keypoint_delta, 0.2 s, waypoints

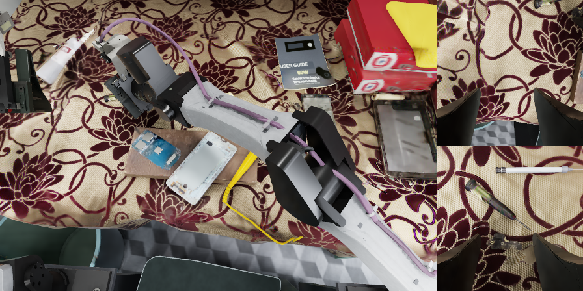R -218 521 387, -66 52 54, 63 0 78, 60. L -367 397 279, 2 83 56, 100 0 -4, 61. Camera 558, -3 90 43, 100 3 0

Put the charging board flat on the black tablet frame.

R498515497506506500501507493 L500500500496500500505500499
